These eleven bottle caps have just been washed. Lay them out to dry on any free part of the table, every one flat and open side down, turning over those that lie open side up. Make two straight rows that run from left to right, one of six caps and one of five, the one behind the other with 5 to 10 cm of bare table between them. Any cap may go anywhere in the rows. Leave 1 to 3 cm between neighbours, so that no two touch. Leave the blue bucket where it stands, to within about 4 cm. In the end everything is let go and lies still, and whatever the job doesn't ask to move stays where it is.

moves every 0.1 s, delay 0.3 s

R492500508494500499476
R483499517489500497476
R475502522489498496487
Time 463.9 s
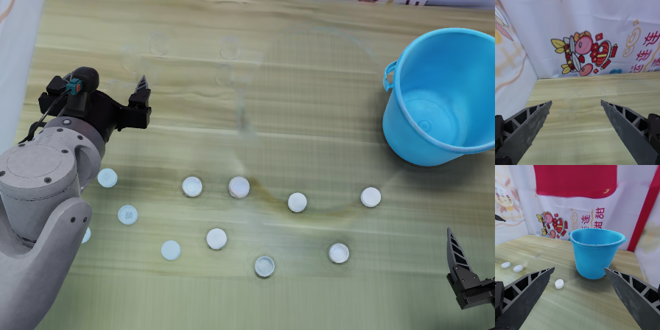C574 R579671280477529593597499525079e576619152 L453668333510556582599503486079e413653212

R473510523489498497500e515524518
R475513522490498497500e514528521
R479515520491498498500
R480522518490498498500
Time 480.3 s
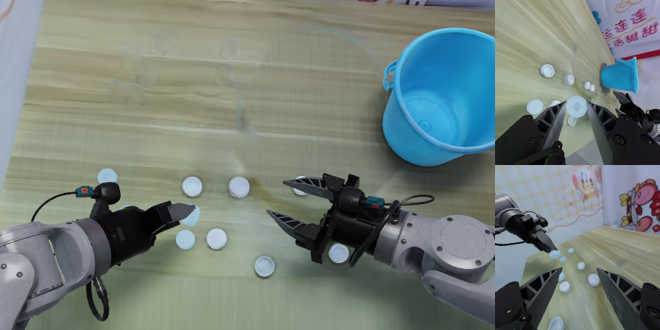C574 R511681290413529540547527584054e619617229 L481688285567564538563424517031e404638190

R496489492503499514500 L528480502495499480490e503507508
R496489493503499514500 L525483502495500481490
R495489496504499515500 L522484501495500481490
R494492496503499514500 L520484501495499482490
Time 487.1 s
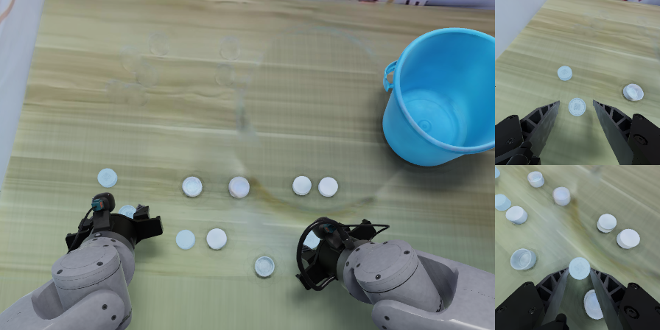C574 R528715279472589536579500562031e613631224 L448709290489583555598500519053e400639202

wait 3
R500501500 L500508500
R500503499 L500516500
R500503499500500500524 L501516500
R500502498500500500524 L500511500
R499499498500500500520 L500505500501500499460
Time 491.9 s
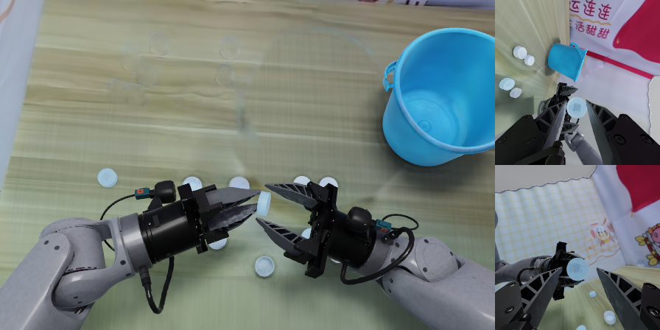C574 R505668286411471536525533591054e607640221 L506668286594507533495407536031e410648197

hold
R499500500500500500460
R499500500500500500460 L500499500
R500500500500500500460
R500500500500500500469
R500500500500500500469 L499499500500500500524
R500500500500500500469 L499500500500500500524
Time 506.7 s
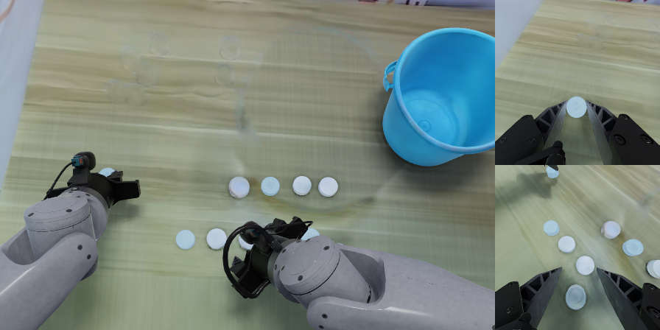C574 R501709276464589529566502575054e600644236 L439713307495583556600500508031e398638211

R509499494501490500500 L531488498501510500490
R508501493501489500500e510480509 L535495497500511500490
R508502494501490500500e509480509 L538497497500510499490
R508502497502489500500 L535503498500510499490
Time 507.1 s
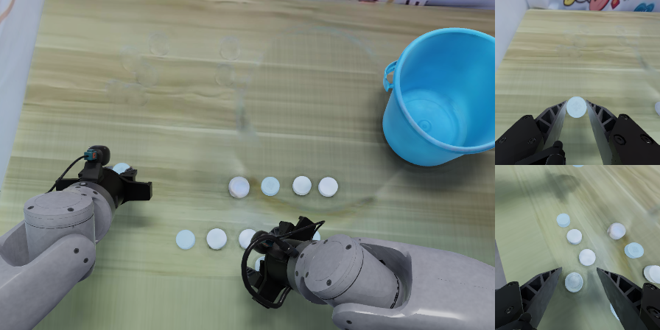C574 R505707272458588523551501586054e607635239 L448704307504583556600501493031e396636213

R507503498501489500500 L531508497500510499490
R507505498501491499500 L524510497500509499490
R505503500501495500500 L516507497500506500490
R503503499500496500500 L510508498500504500490
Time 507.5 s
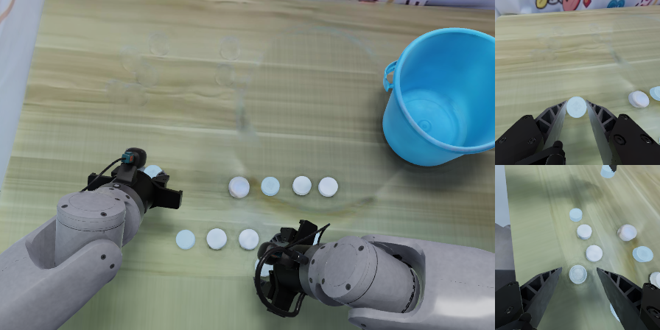C574 R507707269454587517536501593054e610628242 L462705306512583555598501478031e399640216

R502504501500495500500 L508510499500504499490
R501503501501496500500 L505511499499504500490
R501502501501497500500 L504509499499503500490
R500502499 L504506499500502500490e498497506
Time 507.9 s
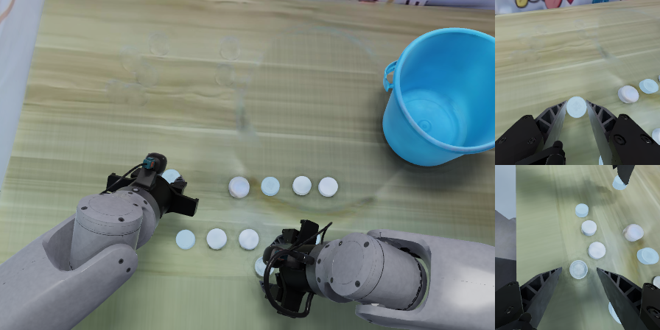C574 R508709268452587513527500596054e611626243 L468708305517583554595500470031e401642218

R501502501500498500500 L503505499500502500490e497497506
R500502500500497500500 L502505499
R500502501 L502505500500502500490
R500501500500498500500 L503505500
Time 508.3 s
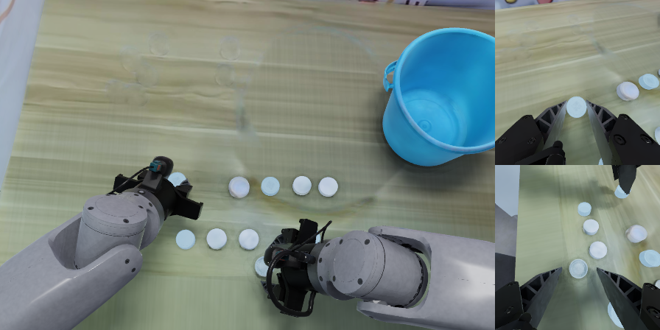C574 R509710268452587512523500597054e611625243 L470711304519583553594500466031e401642219

Re500496505 L502504500500502500490
L502502499
hold
hold
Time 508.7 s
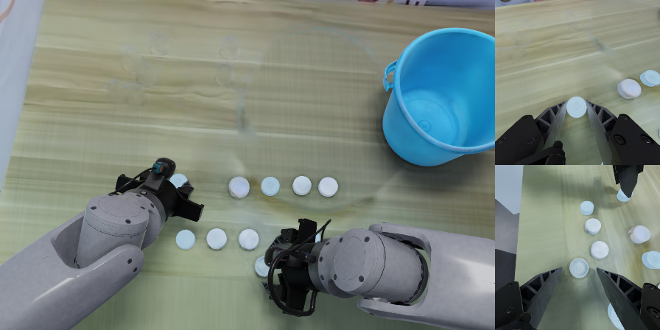C574 R509710268451587510520500598054e611625244 L471713304520583552593501464031e401642220

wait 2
R499509501 L499502500
R498517502 L499504500
R499516500 L498504499500499499524
R499511499 L499502499500499499524
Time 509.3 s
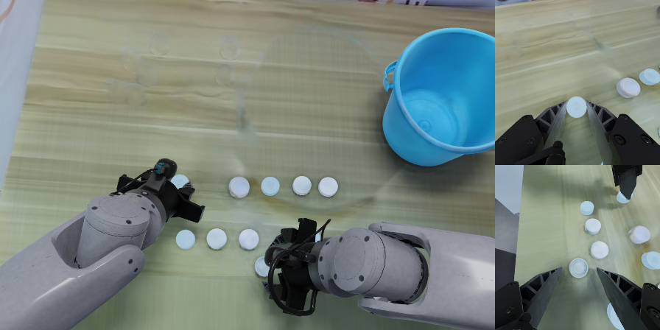C574 R509711268451587510520500598054e610624245 L471714304521583552593500463031e401642220

R500506499500499500460 L499499499500500500521
R500503498500499500460 L500495500
R500501498500500500460 L504487500502502497500
R500500499500500500469 L507480500503503494500
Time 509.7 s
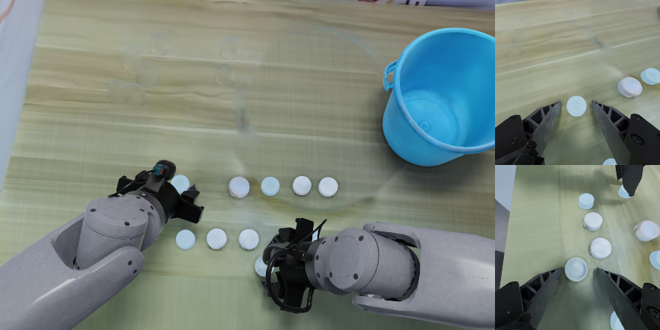C574 R508716269451587510520500598041e609626246 L471715304521583552593500463053e400641220

R500492498496503503469 L510480499505504492500
R500483497491506506469 L514481499505504490500
R503479499488509508490 L515484496505505490500
R505479500487511509490 L516484497506505490500
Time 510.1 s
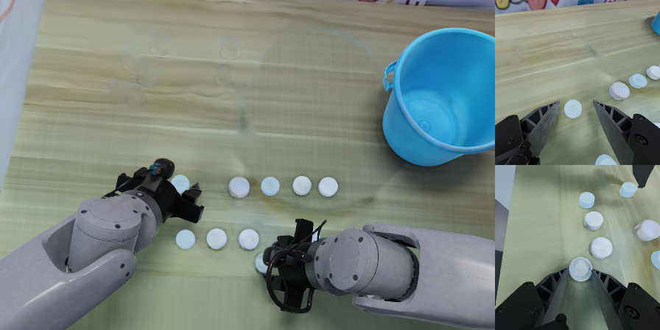C574 R508715268450586508521503598031e610625245 L474708304530578555591494459054e398638219

R507480502487511509490 L516486495505505490500
R508480502487510510490 L516486494505505490500
R510481505487511509490 L516486494505505490500
R512483506486511509490 L517487493505505490500
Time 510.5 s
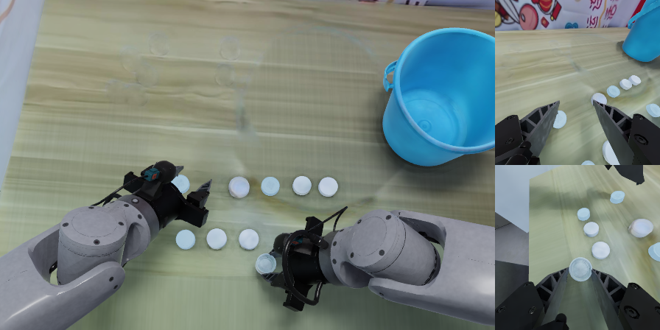C574 R508706267439579500532525591031e613621241 L481701303545568558586484452054e395634218

R511483507486510509490 L517487492505505491500
R512484509487511509490 L517488490505505491500
R511484510487511509490e506495487 L516487490505505490500
R512485510486511509490 L516487490504505490500
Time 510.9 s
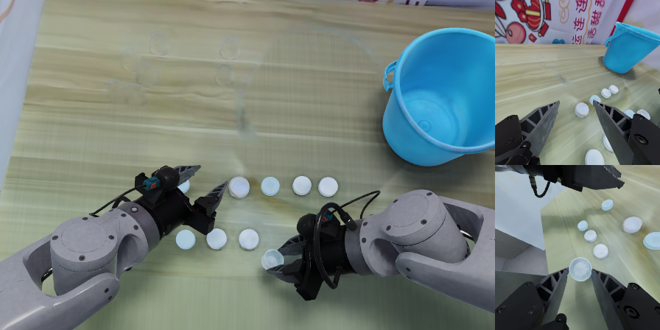C574 R510699268429570495539545580031e616617237 L488695301557557559580477445054e393632216

R511486510486511509490 L515488490505505490500
R511486510486510508490 L515487489505505490500
R510486512486510509490 L515488488504505490500
R510486512486510509490 L515486489505505490500
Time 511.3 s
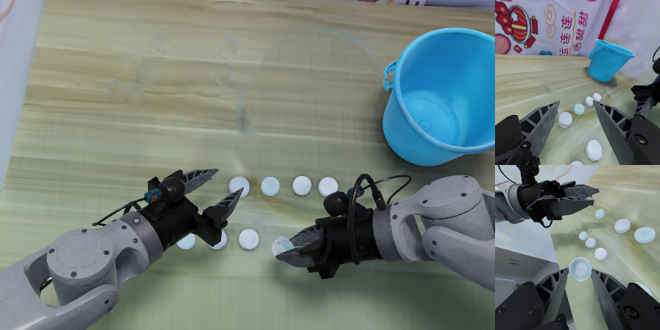C574 R514691272419558494542566562031e618615233 L495689298569542559572471437054e393632215

R509486512486510509490 L514487489505504490500
R508485512486510509490 L514487488505504490500
R506487511486510509490 L514488489505505490500
R505488510486510509490 L513488490504505490500
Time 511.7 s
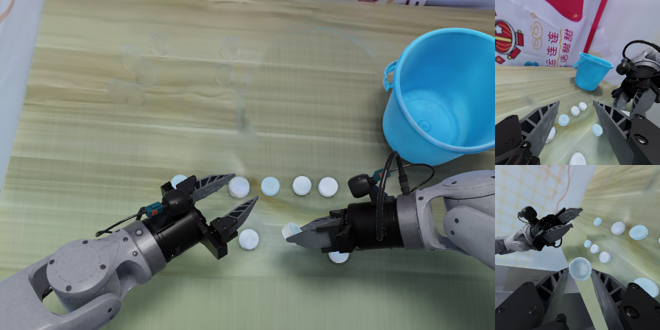C574 R517684277410544496539583541031e619614232 L501682294579527556562466429054e394633214

R503488509486510509490 L511489492505505490500
R501488508486510509490 L510489493505505489500
R499489506486510510490 L509490495505504490500
R498490504485510510490 L510490496505504490500
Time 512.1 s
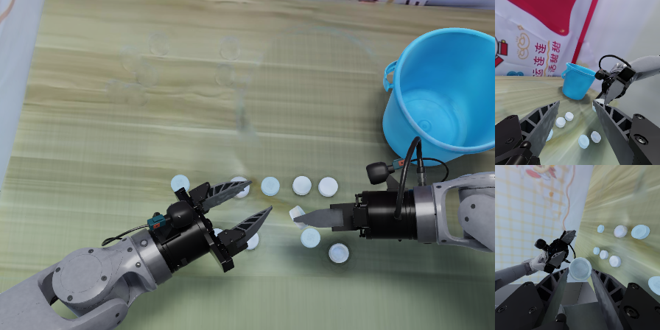C574 R518678282405531502531594517031e620613231 L507677289585510551551464422054e396636213

R497492502485510509490 L510491497505505489500
R496493500486509509490 L509492498505505489500
R495493499486509510490 L508493500505504490500
R494494498486510510490e500505491 L508493501505504490500
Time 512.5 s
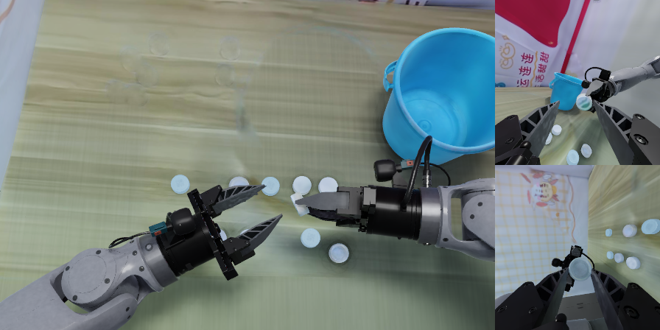C574 R517672285402518512517598493031e620614230 L511672286589493544539464416054e400640213

R493495496487509509490e500505491 L507493501505504490500
R493496495487508508490 L507494502504504491500
R496498496492504504490 L505497503502502495500
R499500497 L502499503
